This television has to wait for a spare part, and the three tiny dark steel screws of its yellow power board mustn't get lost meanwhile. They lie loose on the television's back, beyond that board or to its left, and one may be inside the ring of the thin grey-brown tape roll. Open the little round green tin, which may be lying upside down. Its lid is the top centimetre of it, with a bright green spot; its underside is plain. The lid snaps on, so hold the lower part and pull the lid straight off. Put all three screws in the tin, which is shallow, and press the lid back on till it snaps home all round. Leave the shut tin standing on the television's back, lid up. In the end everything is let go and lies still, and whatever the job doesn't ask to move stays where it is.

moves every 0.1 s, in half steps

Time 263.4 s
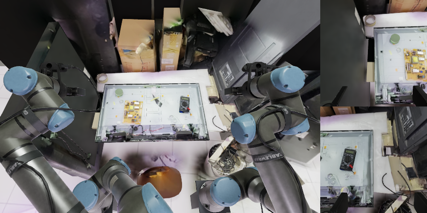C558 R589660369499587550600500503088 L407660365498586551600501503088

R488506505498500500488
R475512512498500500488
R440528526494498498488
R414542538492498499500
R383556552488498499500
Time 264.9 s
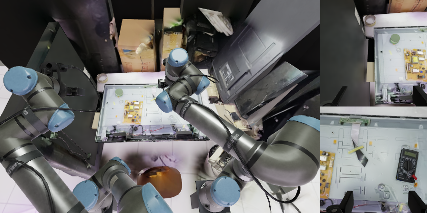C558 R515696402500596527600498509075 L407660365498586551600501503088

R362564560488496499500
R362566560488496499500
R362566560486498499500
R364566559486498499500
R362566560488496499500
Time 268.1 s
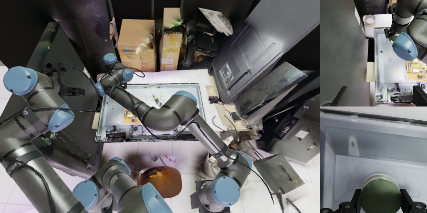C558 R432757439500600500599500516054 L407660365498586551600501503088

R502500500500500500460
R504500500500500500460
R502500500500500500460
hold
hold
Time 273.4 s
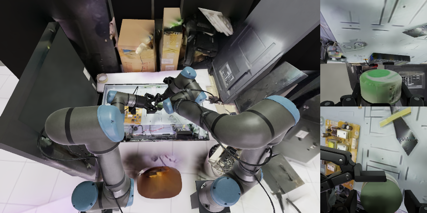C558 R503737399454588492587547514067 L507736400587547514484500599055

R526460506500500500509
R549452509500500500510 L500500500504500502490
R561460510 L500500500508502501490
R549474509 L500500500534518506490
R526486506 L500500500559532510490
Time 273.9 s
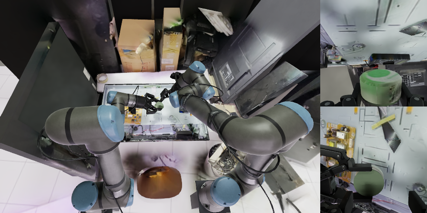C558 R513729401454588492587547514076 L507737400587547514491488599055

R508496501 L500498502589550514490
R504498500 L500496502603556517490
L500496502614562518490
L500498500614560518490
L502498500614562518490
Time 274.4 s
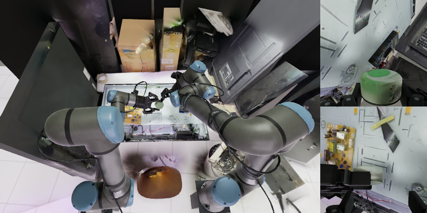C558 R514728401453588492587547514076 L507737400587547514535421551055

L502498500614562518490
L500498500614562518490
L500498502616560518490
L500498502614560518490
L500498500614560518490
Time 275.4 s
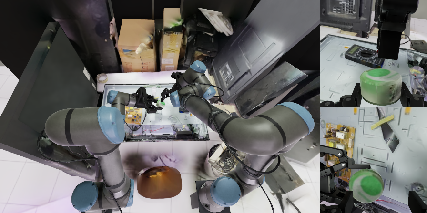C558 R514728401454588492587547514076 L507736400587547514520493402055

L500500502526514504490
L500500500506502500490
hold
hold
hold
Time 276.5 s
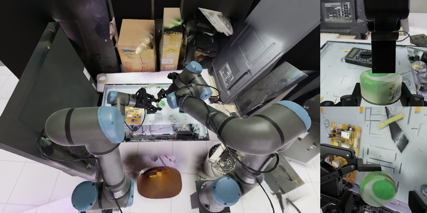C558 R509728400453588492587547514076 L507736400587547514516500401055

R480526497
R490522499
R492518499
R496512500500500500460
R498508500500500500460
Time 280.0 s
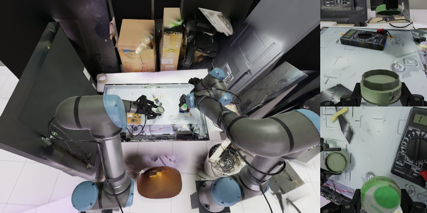C558 R541738399454589493587547514054 L507754400587547515516500401055

R558530494 L502532498
R524514496 L502514500
R512510497 L500510500
R500504498 L500504500
L502502498
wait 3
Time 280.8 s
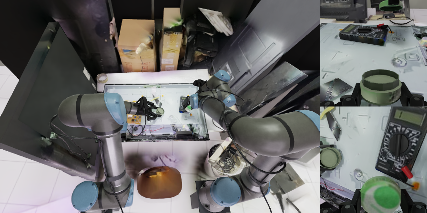C558 R548741399454589493587546514054 L507758400587547514516500401055

L500502498500502500516
L500500498500502500516
L500498500500500500516
L500496502500500500511
L496482500
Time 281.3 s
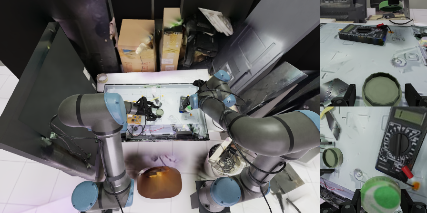C558 R548742399454589492587546514054 L507758400587547514516500401071

L492468499
L477442512505502510500
L464428525509506519500
L442444560519516547500
L428470585526526564500
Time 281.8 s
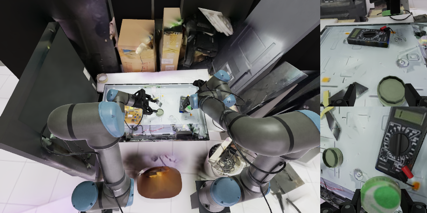C558 R548742399454589492587546514054 L500747406578561512508509401071

L419494606527538578460
L417498608524542581460
L417500612518548583460
L415504610514550581466
L421508604505552576482
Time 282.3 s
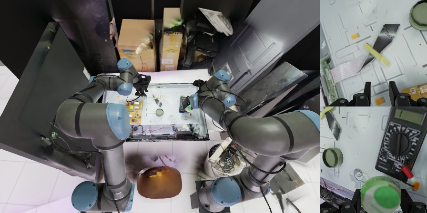C558 R548742399454589492587546514054 L480746431529596506463516409024

L424514597501548570490
L450518566497534548500
L469520540496520528500
L491514513497508510500
L496508506
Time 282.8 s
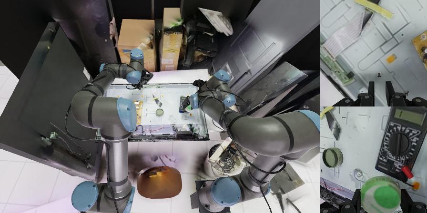C558 R548742399454589492587546514054 L471749443500600501442501419019

hold
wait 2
L500516498500498500500
L500528500500494500500
L500546500500490500500
L500556500500488500500
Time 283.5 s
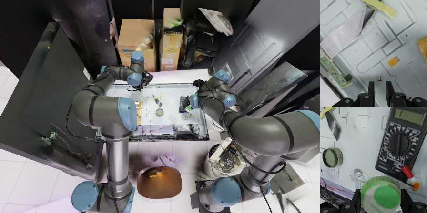C558 R548742399454589492587546514054 L471755443500600502445501416019

L502548498500492500500
L502532498
L500514500500500500481
L500508500498500500481
L500504500498500500482
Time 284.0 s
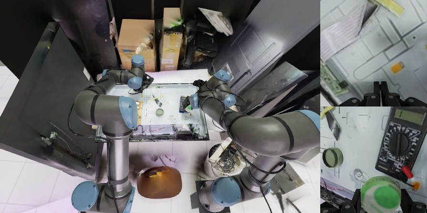C558 R548742399454589492587546514054 L471760443500600501447501415006

L500502500500500500495
L500502500500500500495
L500502498500500500495
hold
hold
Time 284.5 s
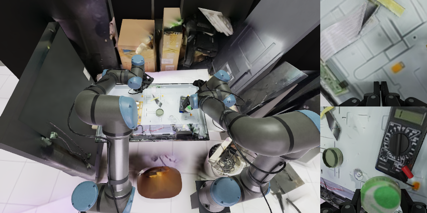C558 R548742399454589492587546514054 L471760443500600501447501415006

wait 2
L500476498
L502450498500498500495
L520422477500480498495
L539414457502462498495
L572442417500434498495
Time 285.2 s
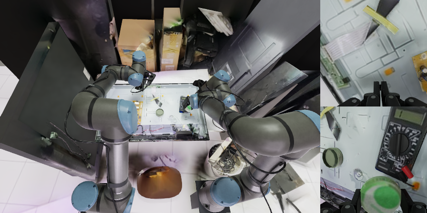C558 R548742399454589492587546514054 L476748438500600501461501408006

L589476394500418500495
L604498375500404500495
L602498377502402500495
L600508383502406498495
L594518387502410498495
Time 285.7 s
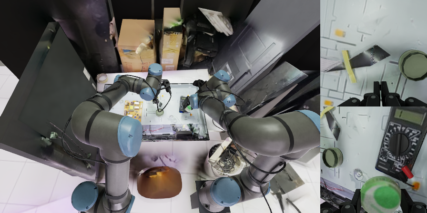C558 R548742399454589492587546514054 L498748410500600501534501406006

L569530419500436498495
L546534447500458500495
L519524481500484500495
L509514489500492500495
hold
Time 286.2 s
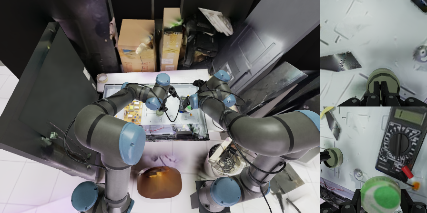C558 R548742399454589492587546514054 L506754401500600501556501417006

hold
hold
hold
L498500500500500500514
L500498500500500500514
L490486507500494500514
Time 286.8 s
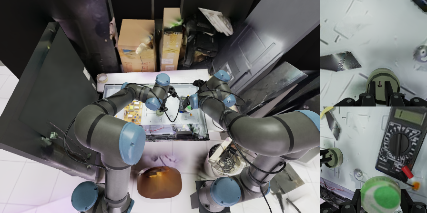C558 R548742399454589492587546514054 L506754401500600501557501418018

L483472513500488500500
L445460542500464500500
L414458564502444500500
L382472588502424500500
L376484593502418498500
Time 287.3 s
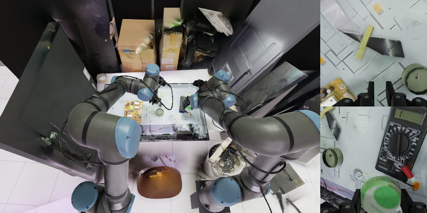C558 R548742399454589492587546514054 L489747414500600501583501445020

L368496597500414498500
L368498595500414498500
L374504591500418500500
L382506586500422500500
L414514562500444500500
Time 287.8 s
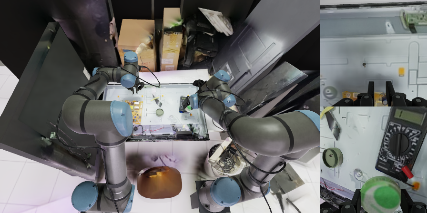C558 R548742399454589492587546514054 L463747433500600501600500502020

L443518542500462498500
L479514515500486498500
L491504509500494500500
hold
hold
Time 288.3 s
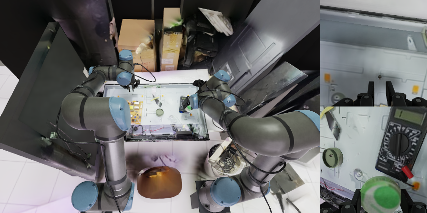C558 R548742399454589492587546514054 L456750438500600501598500518020

hold
hold
L502512500
L502526500
L502546500
L500556500
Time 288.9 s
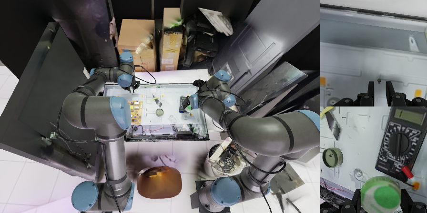C558 R548742399454589492587546514054 L456755438500600501598500518020

L500546500
L500530498
L500514498500502500481
L500508498500502500481
L500504500500502500482
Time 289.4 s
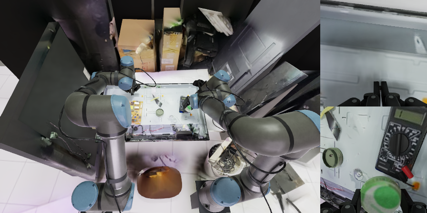C558 R548742399454589492587546514054 L456760438500600501599500517006

L500502500500500500495
L500502500500500500495
L500502500500500500495
L500476498
L502452498
L525422480500502500495
L548412465502506500495
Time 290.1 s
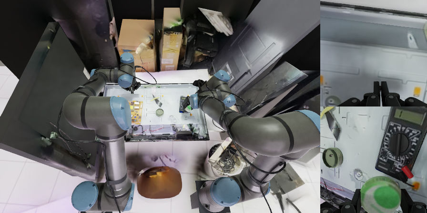C558 R548742399454589492587546514054 L458752436500600501599500516006

L588440432502512500495
L608474412500514500495
L625498399500516500495
L625498399500516500495
L627502397502518500495
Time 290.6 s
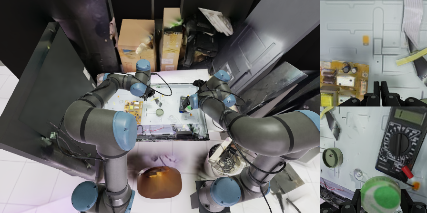C558 R548742399454589492587546514054 L484747415500600501600500504006

L625504399502518500495
L604520415502514500495
L584532432500510500495
L546532463
L523524482
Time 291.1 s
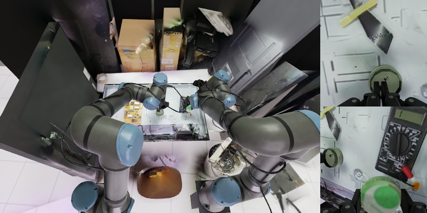C558 R548742399454589492587546514054 L503753400500600501600500496006

L504510498
L502504498
hold
hold
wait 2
L500498500500502500514
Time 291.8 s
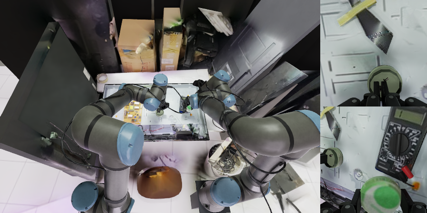C558 R548742399454589492587546514054 L504754399500600501600500496006

L500496500500502500514
L488484501500502500514
L478472504
L430462509500506500500
L395464511500510500500
